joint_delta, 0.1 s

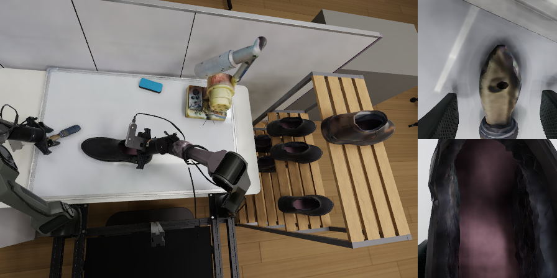R joints 51 108 -62 38 20 -62, 244 68 101, 13 54 -83, 98 -20 3, 76. L joints 30 115 -58 -33 42 -62, 325 397 27, 18 -33 -92, 89 46 1, 55. Camera 2 7 1057, 27 -25 -93, -9 -97 24

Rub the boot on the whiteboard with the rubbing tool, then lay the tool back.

R504507506499511495459 L500500500500500500499
